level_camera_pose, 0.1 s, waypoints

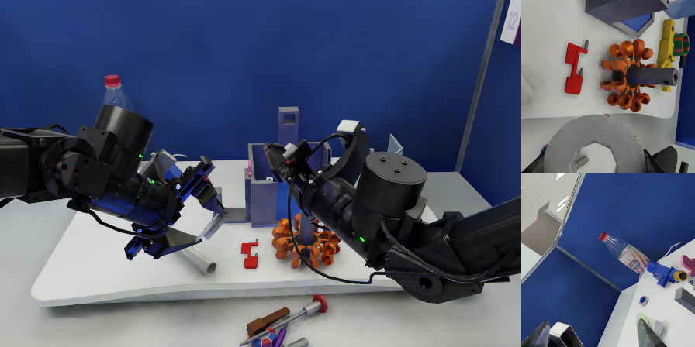R 25 258 510, -57 -12 81, 40 82 41, 55. L -75 347 481, 59 65 48, 67 -73 15, 60. Camera 465, 0 48 88, 100 0 0
R506564378443488581540582541055 L481587370559565548567427515060

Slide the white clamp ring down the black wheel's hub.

L486580375573555540549417526019
